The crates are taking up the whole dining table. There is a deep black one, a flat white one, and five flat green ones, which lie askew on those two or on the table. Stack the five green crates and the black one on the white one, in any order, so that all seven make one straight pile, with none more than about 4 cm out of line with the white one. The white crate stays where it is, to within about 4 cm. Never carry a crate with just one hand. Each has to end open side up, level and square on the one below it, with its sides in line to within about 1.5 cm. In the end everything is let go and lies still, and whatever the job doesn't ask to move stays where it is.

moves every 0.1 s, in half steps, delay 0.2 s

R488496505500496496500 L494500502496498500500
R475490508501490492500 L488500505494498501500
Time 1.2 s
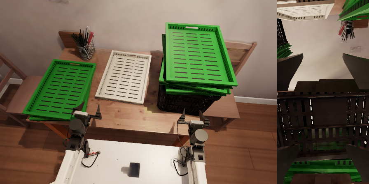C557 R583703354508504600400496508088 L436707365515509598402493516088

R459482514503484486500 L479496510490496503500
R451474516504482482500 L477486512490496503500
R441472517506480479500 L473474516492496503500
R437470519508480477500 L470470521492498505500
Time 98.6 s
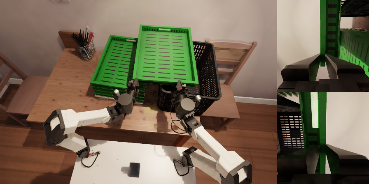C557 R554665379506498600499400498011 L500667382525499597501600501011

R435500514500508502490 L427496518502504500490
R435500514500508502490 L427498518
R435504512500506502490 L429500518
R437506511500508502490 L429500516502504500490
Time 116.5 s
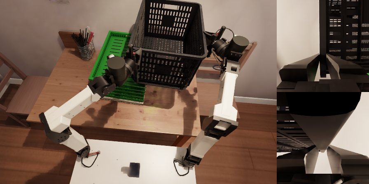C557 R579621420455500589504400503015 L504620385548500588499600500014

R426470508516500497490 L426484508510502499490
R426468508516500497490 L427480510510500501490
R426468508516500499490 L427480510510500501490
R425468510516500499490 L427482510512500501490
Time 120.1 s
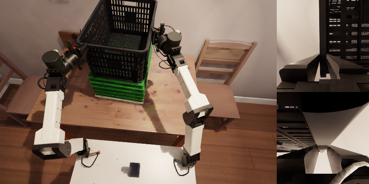C557 R520624432455497589503400497015 L445625398547498588499600503014

L504498498
hold
hold
hold
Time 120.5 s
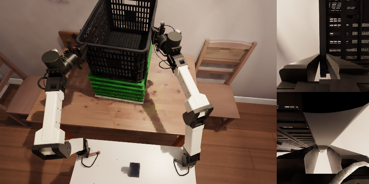C557 R520624432455496589503400497015 L445625398547497588499600504014

hold
hold
hold
R498504504 L498504504
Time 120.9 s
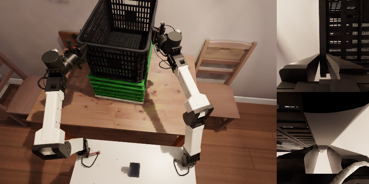C557 R520624431455496589502400497015 L445624398547497588499600504014

R499506508 L493508509500498500490
R497510512500502500490 L489510513
R497512516 L485514515
R498514518 L483514517498494498490
R499512516 L481512516498494498490
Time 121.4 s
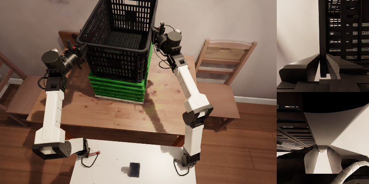C557 R520625432456497590502400497015 L445626399548496587499600505015

R503514512 L483514513498494498490
R505516510 L487518509498494498490
R505518508 L489522507498494498490
R506520505 L490522505498494498490
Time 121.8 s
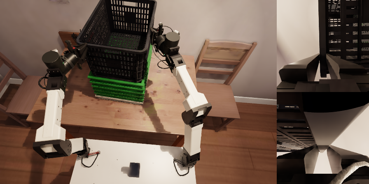C557 R519627434456497590502400497015 L444628401548497587498600505015

R507518507500502500540 L491518507496494498539
R505518510498502498540 L489518509494492497539
R505522510494502499532 L487522511490492495531
R505540514486502497512 L483540517479490492511
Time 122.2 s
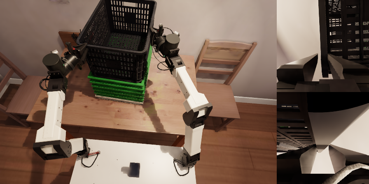C557 R519624433456490589503401490042 L445625399550490586496599514042

R504550518484502497500 L482548522475490490500
R504550518482502498500 L482548522475490490500
R503546516484502497500 L483542517479492492500
R503538512488502499500 L487532511486494495500
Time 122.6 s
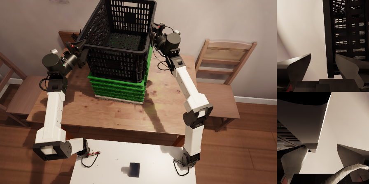C557 R519624433456490589503400491054 L444626399549491587497599512052

R512518501494502499500 L488520499490496497500
R521504490 L489506485494498499500
R534490479 L487498467
R542486476 L488492455
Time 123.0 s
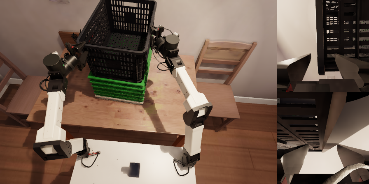C557 R520630433456497590501400497054 L442630400545497589499600504052

R543488482 L490496453
R539492489 L492500458
R533496491 L495500464
R523496492 L497500470
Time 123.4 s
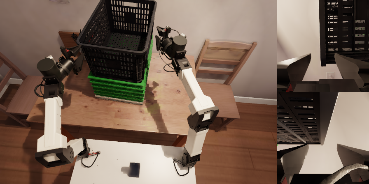C557 R529628431457496590501400497054 L438629392545496589498600505052

R517494493 L498500476
R515494493 L498500480
R515494493 L500500480
R515494493 L500498480
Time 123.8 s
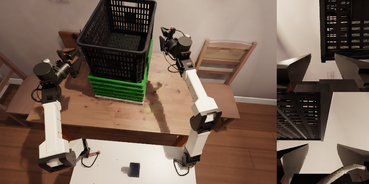C557 R533628430457497590501400497054 L437629388545496589499600505052

R515494493 L500498480
R514494495 L500500482
R508494495 L503500488
R502492496 L505500492
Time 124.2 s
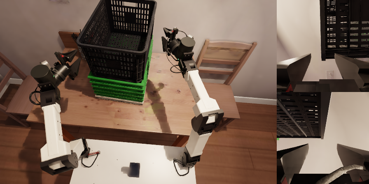C557 R536628429457497590501400497054 L436629385545496589499600505052

R500494496 L505498494
R500494496 L506498496
R500494496 L506498496
R500494496 L506498496
R500494498 L504498496
hold
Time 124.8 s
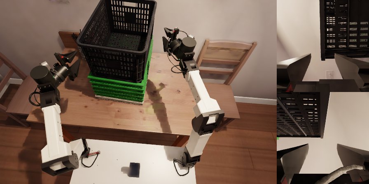C557 R537628429457496590502400496054 L436629384545496589499600505052

hold
hold
hold
hold
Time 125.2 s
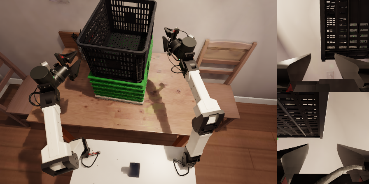C557 R536628428457496590502400496054 L437629384546496589499600505052

hold
hold
hold
hold
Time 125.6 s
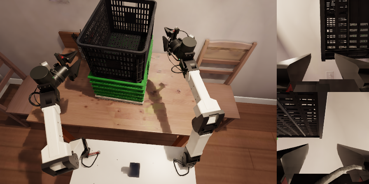C557 R537627428457496590502400496054 L437629384546496589499600505052

hold
hold
hold
hold
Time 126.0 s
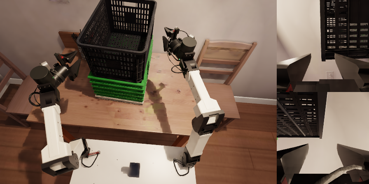C557 R537627428457495590502400496054 L437629384546496589499600505052

hold
hold
hold
hold
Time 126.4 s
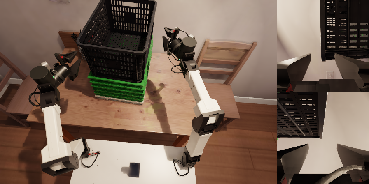C557 R537627428457495590502400496054 L437629384546496589499600505052

done
